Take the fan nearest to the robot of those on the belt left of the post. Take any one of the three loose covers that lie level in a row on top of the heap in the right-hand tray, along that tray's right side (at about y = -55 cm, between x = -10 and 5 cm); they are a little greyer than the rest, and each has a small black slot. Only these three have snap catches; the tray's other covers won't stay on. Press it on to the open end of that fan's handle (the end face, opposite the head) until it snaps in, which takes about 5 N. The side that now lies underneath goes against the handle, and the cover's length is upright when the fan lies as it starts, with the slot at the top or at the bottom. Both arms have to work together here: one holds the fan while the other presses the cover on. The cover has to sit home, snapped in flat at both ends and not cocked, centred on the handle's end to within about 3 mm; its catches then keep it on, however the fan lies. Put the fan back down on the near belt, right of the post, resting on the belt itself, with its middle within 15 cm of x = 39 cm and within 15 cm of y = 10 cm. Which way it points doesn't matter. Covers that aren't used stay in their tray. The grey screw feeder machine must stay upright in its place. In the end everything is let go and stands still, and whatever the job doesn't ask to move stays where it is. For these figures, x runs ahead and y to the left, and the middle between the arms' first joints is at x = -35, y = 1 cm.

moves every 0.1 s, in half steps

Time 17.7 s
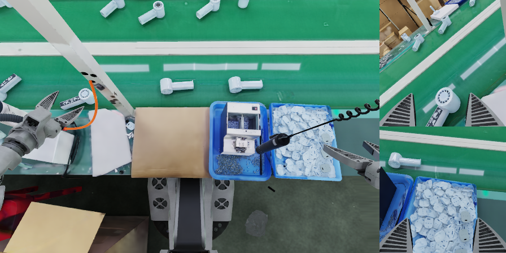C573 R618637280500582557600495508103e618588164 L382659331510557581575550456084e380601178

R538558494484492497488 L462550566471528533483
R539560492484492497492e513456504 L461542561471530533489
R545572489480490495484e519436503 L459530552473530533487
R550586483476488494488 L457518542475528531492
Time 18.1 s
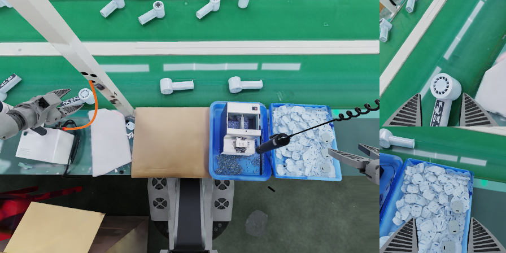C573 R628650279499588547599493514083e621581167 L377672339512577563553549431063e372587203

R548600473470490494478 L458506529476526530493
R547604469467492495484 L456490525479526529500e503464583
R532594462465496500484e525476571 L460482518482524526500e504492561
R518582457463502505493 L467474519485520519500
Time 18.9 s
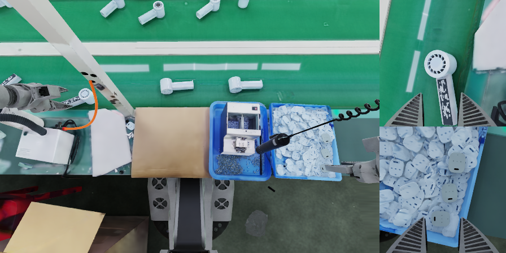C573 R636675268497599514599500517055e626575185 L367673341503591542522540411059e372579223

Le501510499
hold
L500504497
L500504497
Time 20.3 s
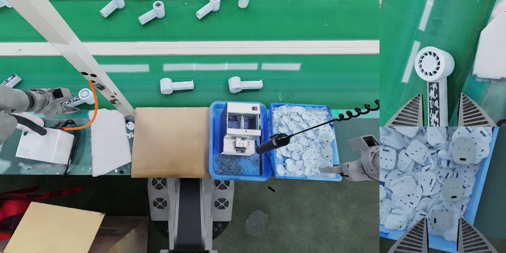C573 R635685265498600505599501517050e627577192 L368684341496591541535539415056e374587225

R497512503e499516501 L499532528504496498491
R501498514 L500520524
R500500506 L501510514
L499502510
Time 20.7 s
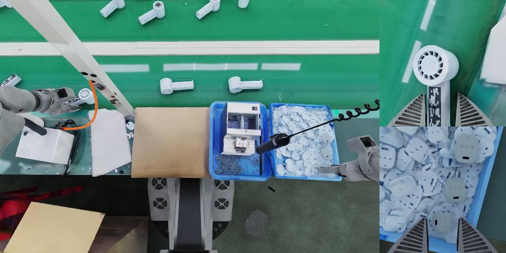C573 R635686266498600506599501517050e627578192 L368688344496591542536540416049e375590227

L499498507
R500500503501502499468 L500496506500500500469
R500500503501502499468 L499498504500500500469
R499498501500500500483 L501500501500500500483
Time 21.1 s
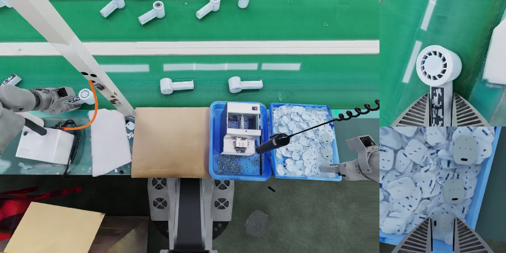C573 R635686267499600507599500516036e626579192 L368688345496591542536540416035e375590228

R499500499499500501483 L500500500500500500483
R501500499500500500483 L500500500500500500483
hold
hold
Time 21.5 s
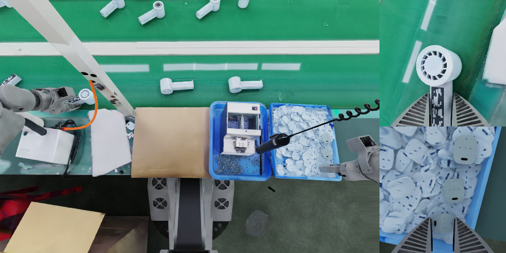C573 R635686267499600506599500517036e626579192 L368688345496591542536540416035e375590228

hold
hold
R500494500 L501490501
R500488500 L501482501
R484478494503498503490 L508460500504498490490
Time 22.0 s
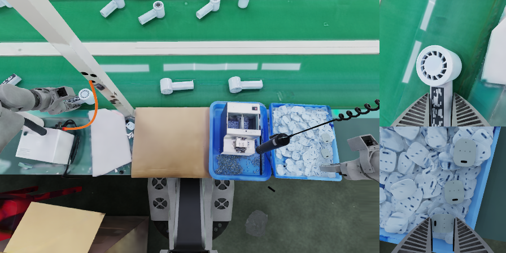C573 R634684267498600507599501517036e626578190 L369686345497591542537540416035e375589227

R471472490507494507490 L514440499507496480490
R438470485518488513490 L522436488510496468490
R413472483526484518490 L533434481512494457490
R394470480532482521490 L534438469512492454490
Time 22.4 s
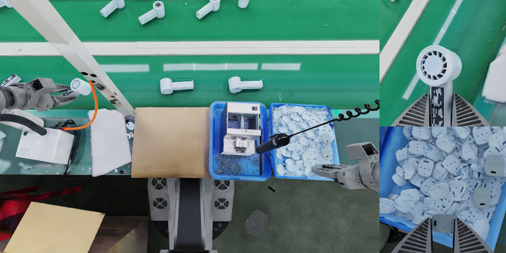C573 R620678265486597521596508527036e623578175 L373668345518584552551538422035e373586218

R387470479535482524490 L539442460510492453490
R383468478537484525490 L544444448507492450490
R384464479537486522490e416522373 L548440444507490447490
R387458484538488521490e404532386 L553434438509488446490
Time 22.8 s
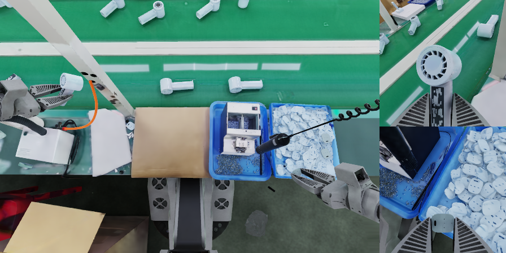C573 R596672261467585541590515541036e610578150 L381652337541567561567523429035e372590204

R390450500541490521490 L557432431507488444490e507522415
R394450501539490519490 L563436425503488443490e511516410
R394452498539492519490 L560442419500488446490
R392452500541492518490e381526438 L567444417500486446490
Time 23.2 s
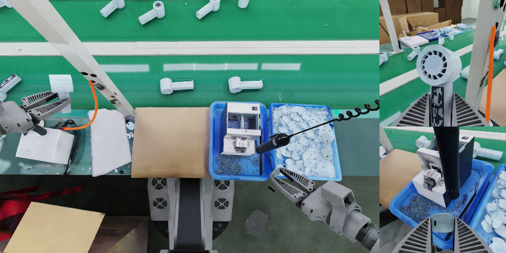C573 R572663260453565559584514552036e590582134 L393636323558544568577498436035e376596187

R394450504540494515490e379530452 L574442416499486445490
R395444515543496515490 L579450418496486445490e544524400
R393444517546494515490 L584454422494488446490e552518401
R391448520549494512490 L591468423489488450490
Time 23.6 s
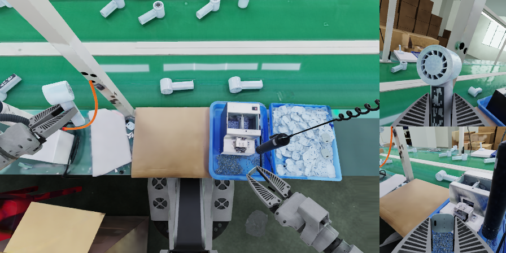C573 R549653262443540572580506559036e569587127 L409625307564522573576467443035e386603167

R389452524547494510490 L596470430486488447490
R391454531550494510490 L605480441484490446490
R390458535551492509490 L608486449483490447490
R387462541553492507490 L615494459480490447490
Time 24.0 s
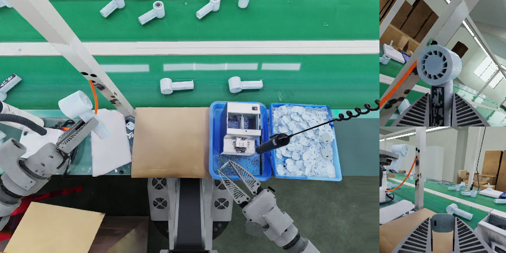C573 R525646267437509577577491564036e555599131 L432622296564505577560435454035e403610153

R388466547554492506490 L619500467478492447490
R391472549553490504490 L619508481476492449490
R391476552553490504490 L620512490475492450490
R402482549548490503490 L607512497476494454490
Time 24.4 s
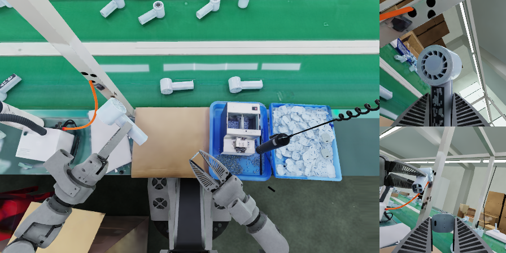C573 R502642275432481571573471562036e546619146 L457624293561497580534411470035e421616146

R412484547543490504490e481590607 L596514501477496460490
R438488536530492503490e491562581 L567512504483496471490
R459492522520494499490 L541506502489498482490
R478494510511496499490 L517500502495498490490
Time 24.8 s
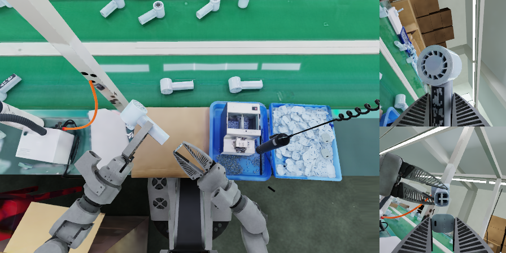C573 R491641281429469563570461560036e544630160 L470627294558495581518403481035e431618145

R490494505 L506496500
R496496502
R497496500
R497494497
R497496497
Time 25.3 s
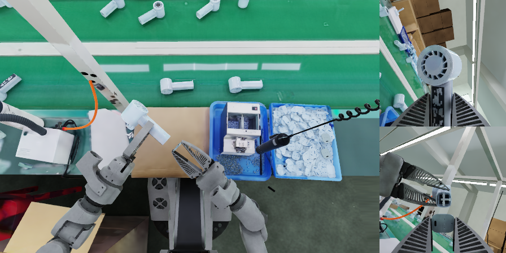C573 R490641281429467562570460560036e543631162 L470627294558495581517403481035e432618145

hold
hold
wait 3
R499492499
R496486496499502501490
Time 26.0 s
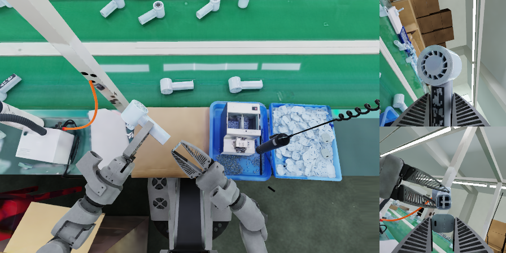C573 R490639281429467562570460559036e543631161 L470627294558494581517403481035e432618145

R491478492499504501490
R487472488499504501490
R485474492499504501490
R486482498
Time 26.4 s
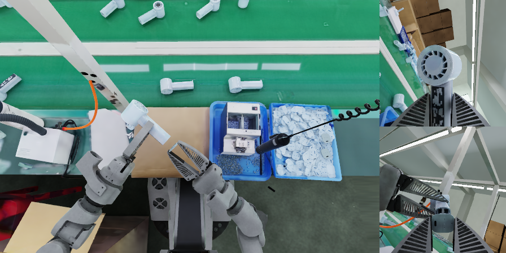C573 R488633280431465563572461557036e540628158 L470627293558494581517403481035e432618145

R486490504e498494493
R486496509e504500498
R486502509
R486502509
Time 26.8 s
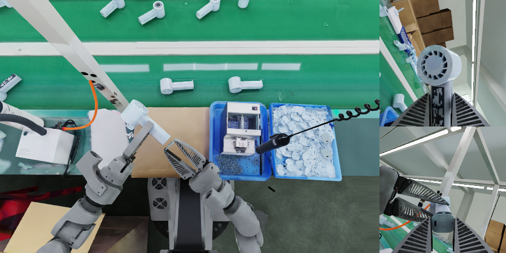C573 R485632281431466564572461557036e539627157 L470627293558494581517403481035e432618145

R488498511
R486496512
R486498512
R488498513e507506504
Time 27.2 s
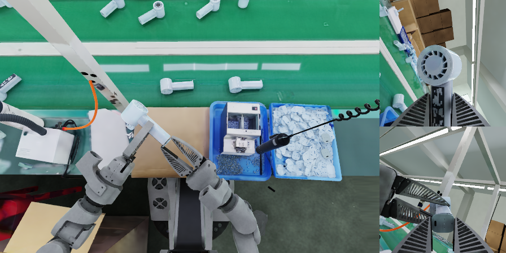C573 R483631283431466564572461557036e538627158 L470627294558494582517403481035e432618145

R489498509e511506502
R495500506 L503502497
R496500504 L506502497
R496502504 L506504497
